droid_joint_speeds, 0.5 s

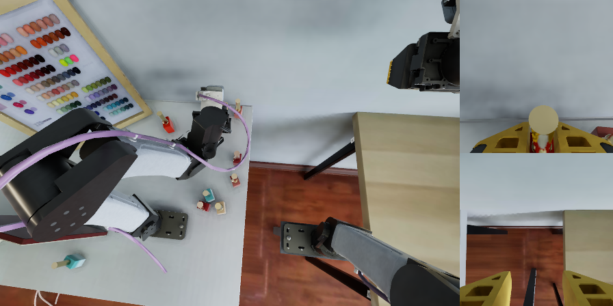R joints -13 78 99 -83 -7 -12, 281 -274 311, 48 1 -88, 1 -100 -1, 34. L joints -37 97 24 46 -33 -15, 351 81 71, 93 -1 -38, -2 -100 0, 13. Camera 29 -21 606, 31 9 -95, 10 -99 -6

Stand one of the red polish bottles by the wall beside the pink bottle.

[0.00, 0.00, 0.00, 0.00, 0.00, 0.00, 0.63, 0.00, 0.10, -0.02, 0.12, 0.00, 0.00, 1.00]
